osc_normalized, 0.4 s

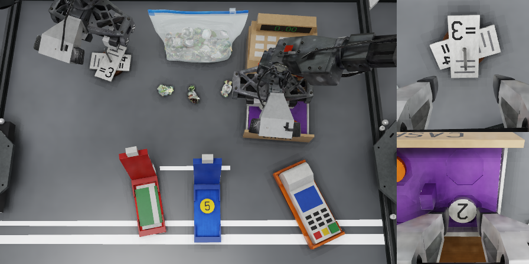R 137 -151 37, 0 0 -100, 7 100 0, 26. L 248 190 100, -1 1 -100, 35 94 0, 54. Camera -158 -16 826, 28 1 -96, 0 -100 -1

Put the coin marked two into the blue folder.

[-0.013, 0.014, 0.230, 0.033, -0.011, 0.011, 1.00, -0.252, 0.095, 0.023, 0.024, 0.006, -0.008, -0.68]
